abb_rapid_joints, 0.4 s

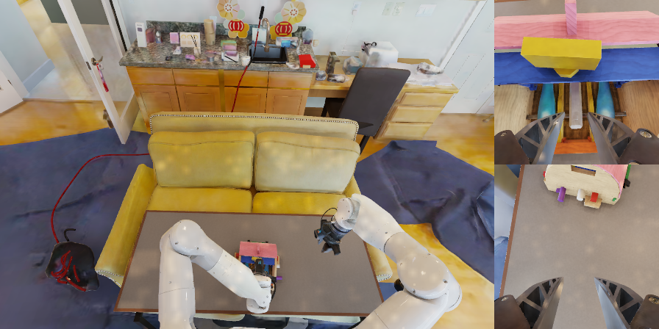R joints -134 48 112 -88 49 -1 63, 431 -275 418, -4 17 -98, 98 21 -1, 33. L joints -10 -77 36 -125 -147 -32 69, 345 -5 297, 53 -1 -85, -4 -100 -1, 26. Camera -59 54 1451, 67 1 -74, 5 -100 3
T_ROB_R: MoveAbsJ [-134.2,48.3,112.2,-87.7,49.1,-1.0,63.3], vmax, fine, tool0;
T_ROB_R: g_MoveTo 32.5;
T_ROB_L: MoveAbsJ [-10.0,-77.2,36.2,-124.8,-147.3,-32.4,69.0], vmax, fine, tool0;
T_ROB_L: g_MoveTo 25.9;

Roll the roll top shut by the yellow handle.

T_ROB_R: MoveAbsJ [-135.4,51.5,114.3,-87.9,47.7,-4.0,63.1], vmax, fine, tool0;
T_ROB_R: g_MoveTo 63.6;
T_ROB_L: MoveAbsJ [-14.3,-72.5,33.5,-128.2,-150.5,-27.5,69.0], vmax, fine, tool0;
T_ROB_L: g_MoveTo 25.3;
